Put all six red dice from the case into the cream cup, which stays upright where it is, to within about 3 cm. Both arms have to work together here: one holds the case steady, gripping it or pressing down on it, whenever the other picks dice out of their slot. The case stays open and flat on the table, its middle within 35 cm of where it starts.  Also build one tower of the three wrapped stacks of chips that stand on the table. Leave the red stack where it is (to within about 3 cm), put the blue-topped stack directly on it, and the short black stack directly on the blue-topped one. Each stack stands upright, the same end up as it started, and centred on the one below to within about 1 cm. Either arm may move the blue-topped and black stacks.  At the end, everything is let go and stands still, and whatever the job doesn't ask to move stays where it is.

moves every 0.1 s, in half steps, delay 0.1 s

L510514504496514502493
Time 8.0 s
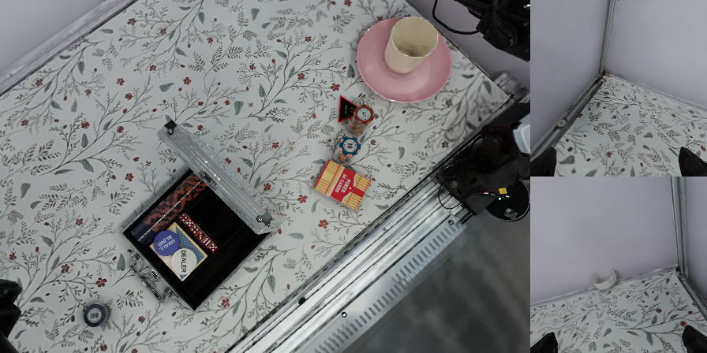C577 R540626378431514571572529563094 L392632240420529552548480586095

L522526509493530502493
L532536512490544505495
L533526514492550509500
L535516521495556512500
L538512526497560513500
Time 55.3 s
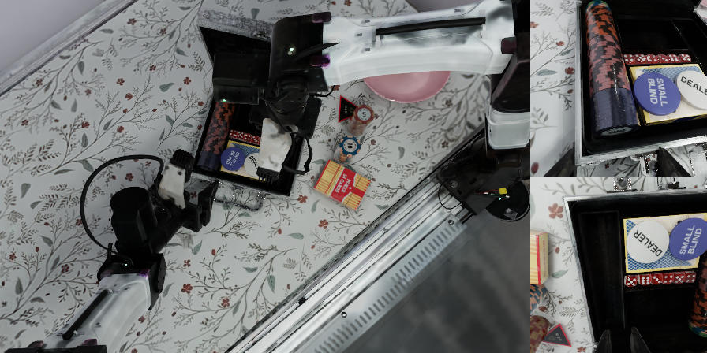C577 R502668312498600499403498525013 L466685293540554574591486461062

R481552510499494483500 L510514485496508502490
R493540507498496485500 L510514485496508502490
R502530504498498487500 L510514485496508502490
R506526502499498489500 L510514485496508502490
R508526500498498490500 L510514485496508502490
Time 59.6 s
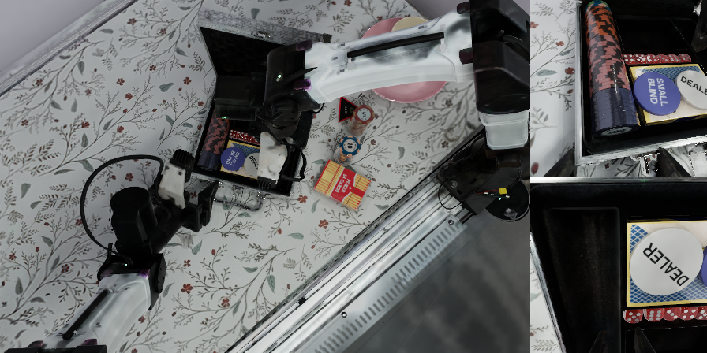C577 R502682313498600500402497522019 L466685293540554574591486461062

R501504501 L510514485496508502490
L510514485496508502490
L510514485496508502490
L510514485496508502490
L510514485496508502490
L510514485496508502490
L510514485496508502490
L510514485496508502490
R501508501 L510514485496508502490
R500514503 L510514485496508502490
R500518503 L510514485496508502490
R497520503 L510514485496508502490
R496520502 L510514485496508502490
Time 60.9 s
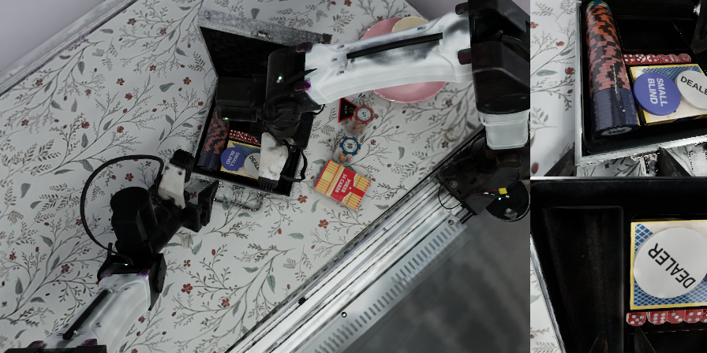C577 R502683313498600501403498522019 L466685293540554574591486461062

R499520501 L510514485496508502490
R500524500 L510514485496508502490
R503528500 L510514485496508502490
R503530500 L510514485496508502490
R501530501 L510514485496508502490
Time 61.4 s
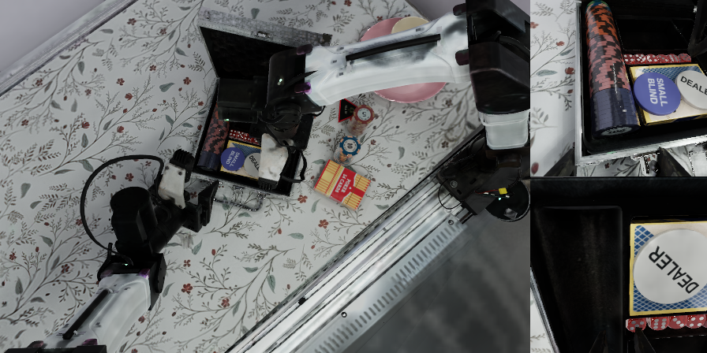C577 R502685313497600501403497522019 L466685293540554574591486461062

R500526500 L510514485496508502490
R500524500 L510514485496508502490
R500522500 L510514485496508502490
R501522501 L510514485496508502490
R504522501500500494500 L510514485496508502490
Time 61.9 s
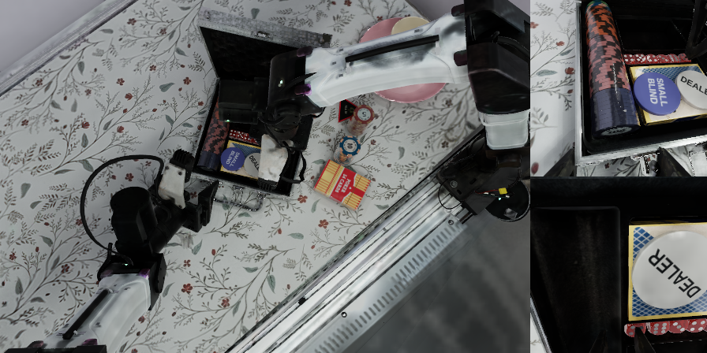C577 R502686313496600501403496522019 L466685293540554574591486461062

R504522501498500493500 L510514485496508502490
R504518501500500494500 L510514485496508502490
R503510500 L510514485496508502490
R501510499 L510514485496508502490
R501510499 L510514485496508502490
R503508500 L510514485496508502490
R503508500 L510514485496508502490
R501508501 L510514485496508502490
R501508501 L510514485496508502490
R500508500 L510514485496508502490
R500508500 L510514485496508502490
R501508499 L510514485496508502490
R501508499 L510514485496508502490
R500508500500500497487 L510514485496508502490
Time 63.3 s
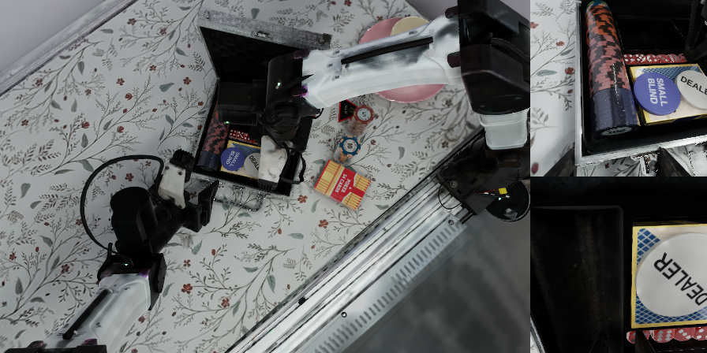C577 R502687313497600501403497522019 L466685293540554574591486461062

R501508501500500497487 L510514485496508502490
R501508501500500497492 L510514485496508502490
R506510500 L510514485496508502490
R511510497500500497540 L510514485496508502490
R517510496499500499540 L510514485496508502490
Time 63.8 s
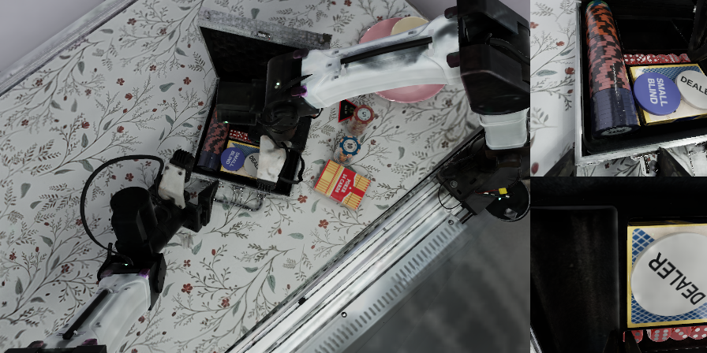C577 R502687313497600501403497522010 L466685293540554574591486461062

R521510495499500501532 L510514485496508502490
R511510497500500508507 L510514485496508502490
R507510498502500507500 L510514485496508502490
R503510500 L510514485496508502490
R501496501 L510514485496508502490
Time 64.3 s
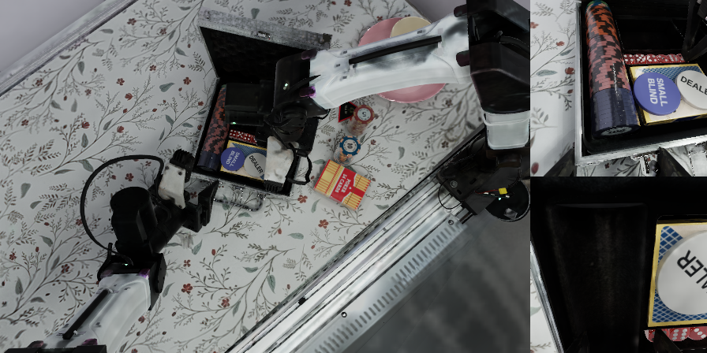C577 R505687312497600500403497522047 L466685293540554574591486461062

R500482503500500497500 L510514485496508502490
R499468501500500494500 L510514485496508502490
R495456503 L510514485496508502490
R482454505500500497500 L510514485496508502490
R473454506 L510514485496508502490
R476460506500500500500 L510514485496508502490
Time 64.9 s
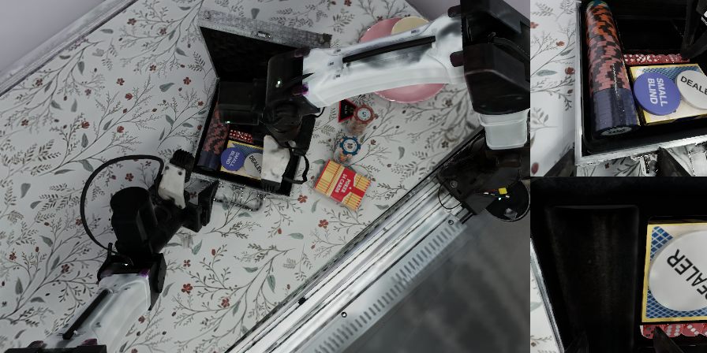C577 R503685312500600500403500522048 L466685293540554574591486461062

R480470504498500496500 L510514485496508502490
R486474506498500493500 L510514485496508502490
R482474508498500493500 L510514485496508502490
R486472506 L510514485496508502490
R489474506498500496463 L510514485496508502490
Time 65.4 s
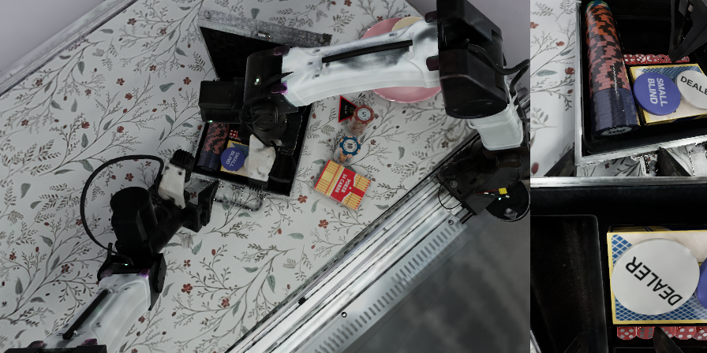C577 R499685313504600500403504522048 L466685293540554574591486461062

R491476508497500495463 L510514485496508502490
R486478509497500495475 L510514485496508502490
R491478508 L510514485496508502490
R496476507 L510514485496508502490
R500474503 L510514485496508502490
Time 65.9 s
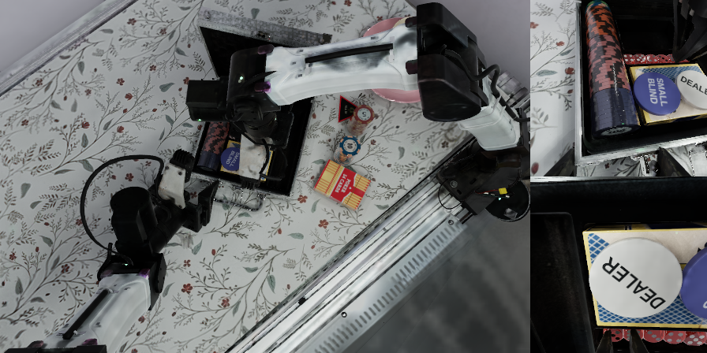C577 R497686314509600499403509523012 L466685293540554574591486461062

R499470501 L510514485496508502490
R497470500 L510514485496508502490
R497470500 L510514485496508502490
R497472500 L510514485496508502490
R497476500 L510514485496508502490
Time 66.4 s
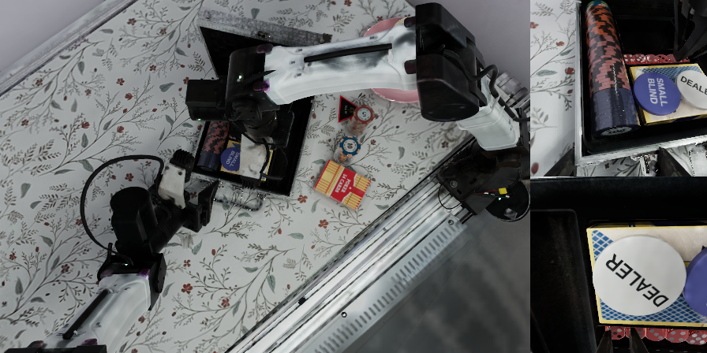C577 R497686314510600499403510523012 L466685293540554574591486461062

R497480500 L510514485496508502490
R496482499 L510514485496508502490
R494484498 L510514485496508502490
R496486499 L510514485496508502490
R496486499 L510514485496508502490
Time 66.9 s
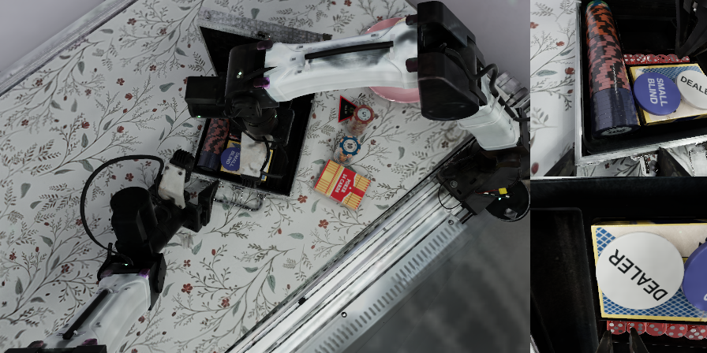C577 R497685314510599498403510522012 L466685293540554574591486461062

R497490500 L510514485496508502490
R497496500 L510514485496508502490
L510514485496508502490
R500506500 L510514485496508502490
R500506500 L510514485496508502490
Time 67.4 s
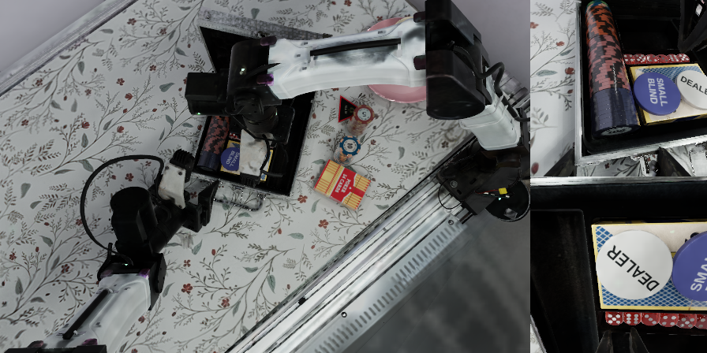C577 R497682314508600498403508522012 L466685293540554574591486461062

R500506500 L510514485496508502490
R500504500 L510514485496508502490
R500506500 L510514485496508502490
R500506500 L510514485496508502490
R500504500 L510514485496508502490
R500504500 L510514485496508502490
R501510501 L510514485496508502490
R501514501 L510514485496508502490
R504518501 L510514485496508502490
R507522501 L510514485496508502490
R510524501 L510514485496508502490
R509522502 L510514485496508502490
R507522501 L510514485496508502490
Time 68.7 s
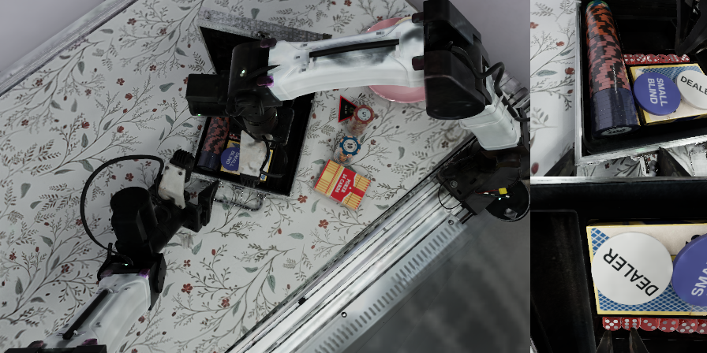C577 R496684314507600498403507522012 L466685293540554574591486461062

R510524501 L510514485496508502490
R513528501 L510514485496508502490
R513528501 L510514485496508502490
R510522501 L510514485496508502490
R507518501 L510514485496508502490
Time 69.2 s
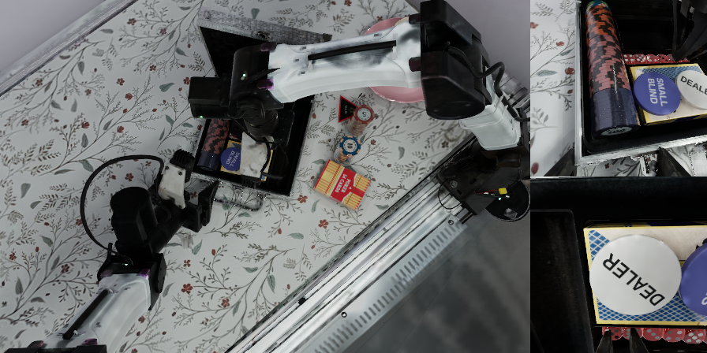C577 R496686314507600498403507522012 L466685293540554574591486461062

R507514501 L510514485496508502490
R510514501 L510514485496508502490
R510514501 L510514485496508502490
R510514501 L510514485496508502490
R510512501 L510514485496508502490
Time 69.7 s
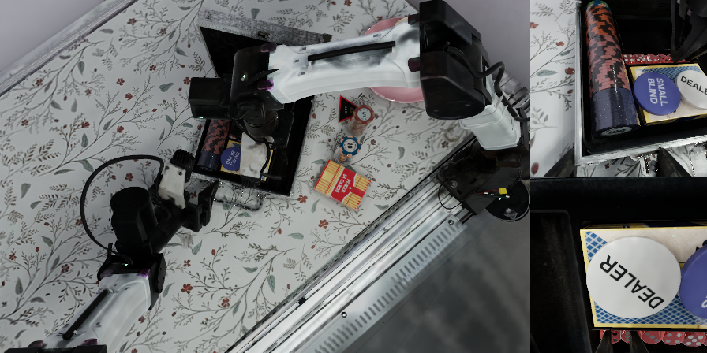C577 R496687314506600498403507522012 L466685293540554574591486461062

R507510501 L510514485496508502490
R508510500 L510514485496508502490
R508510500 L510514485496508502490
R507510501 L510514485496508502490
R507510501 L510514485496508502490
R507508501 L510514485496508502490
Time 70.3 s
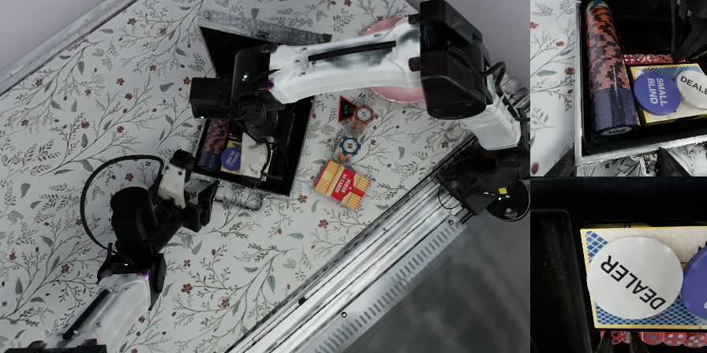C577 R496687314506600498403506522012 L466685293540554574591486461062

R507508501 L510514485496508502490
R507508501 L510514485496508502490
R507508501 L510514485496508502490
R507508501 L510514485496508502490
R507508501 L510514485496508502490
R508508500498500496514 L510514485496508502490
R508508500500500497514 L510514485496508502490
R506508500500500497510 L510514485496508502490
R499510501 L510514485496508502490
R500512503503500505500 L510514485496508502490
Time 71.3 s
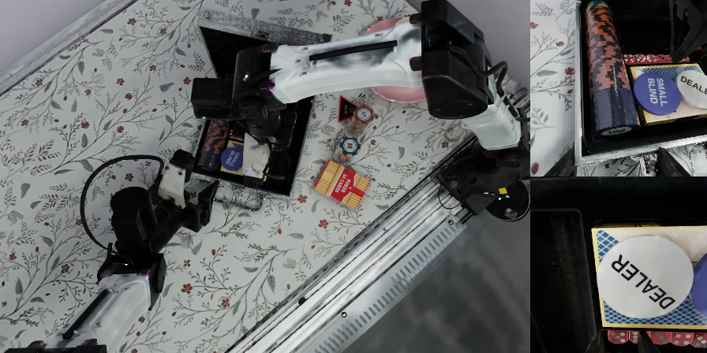C577 R498687314507600498403508522024 L466685293540554574591486461062

R501514501503500511500 L510514485496508502490
R501516501505500515500 L510514485496508502490
R501516501507500517500 L510514485496508502490
R501522501505500510500 L510514485496508502490
R504526501 L510514485496508502490
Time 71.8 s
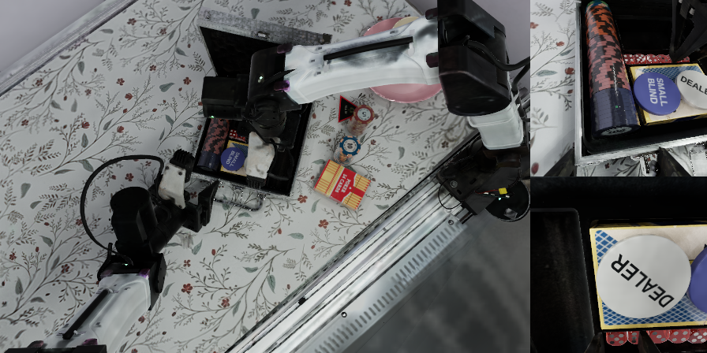C577 R497687314498600498403498522024 L466685293540554574591486461062

R504530501 L510514485496508502490
R504530501 L510514485496508502490
R504530501 L510514485496508502490
R506530500504500496500 L510514485496508502490
R506530500504500496500 L510514485496508502490
R507530501502500494488 L510514485496508502490
